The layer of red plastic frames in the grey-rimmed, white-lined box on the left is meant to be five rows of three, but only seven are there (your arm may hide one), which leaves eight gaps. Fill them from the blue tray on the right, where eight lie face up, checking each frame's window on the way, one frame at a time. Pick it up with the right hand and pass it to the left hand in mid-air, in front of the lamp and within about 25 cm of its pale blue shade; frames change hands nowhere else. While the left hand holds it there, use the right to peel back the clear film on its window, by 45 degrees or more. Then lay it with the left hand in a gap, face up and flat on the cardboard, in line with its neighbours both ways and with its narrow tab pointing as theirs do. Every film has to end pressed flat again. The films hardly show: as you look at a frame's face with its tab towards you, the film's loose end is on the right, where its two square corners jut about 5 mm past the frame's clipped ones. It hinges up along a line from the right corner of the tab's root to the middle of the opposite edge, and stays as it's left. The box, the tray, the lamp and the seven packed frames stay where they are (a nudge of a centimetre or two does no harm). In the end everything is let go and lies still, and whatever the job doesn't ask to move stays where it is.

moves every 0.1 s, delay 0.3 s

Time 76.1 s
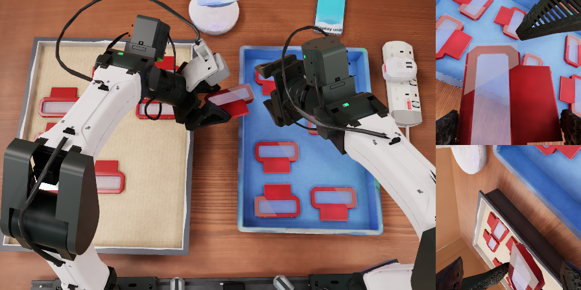C572 R521682342452572550528567431070 L503685333578563502525473407070

R532502474492507498500 L491508500493480505490
R532508470491506498500 L490510500493480505490
R536514465489506497500 L489510501493479505490
R528512472492504498500 L490509501494483505490
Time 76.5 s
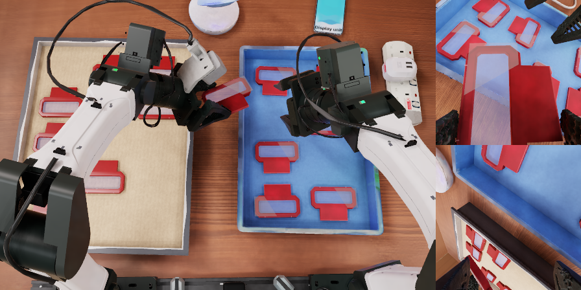C572 R530685335458581541525554420060 L502683334577562515538475411070

R527512471492504498500 L489508502495483505490
R528514467491504497500 L488508504496482505490
R533516463489505496500 L486508504496480505490
R526512471492503497500 L488508503496483504490
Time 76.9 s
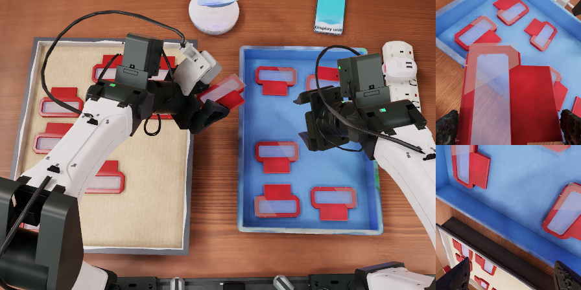C572 R539687327463586535521544413060 L500684335572565525552473419070

R526513471493503497500 L486508504496483504490
R529515467492504496500 L484509505496482505490
R533517462489505495500 L482508505497480505490
R526513470492503496500 L485507505497483504490
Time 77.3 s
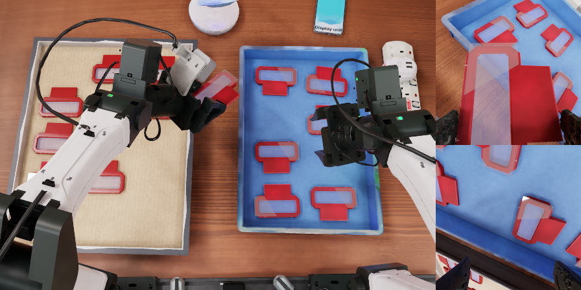C572 R547690319467591527517534408060 L497684336566567534564474427070

R525514471492503496500 L483508506497482504490
R528516466491504495500 L480508507497481505490
R531518462489505494500 L477508507497479505490
R532517462487506493500 L471507510498475505490
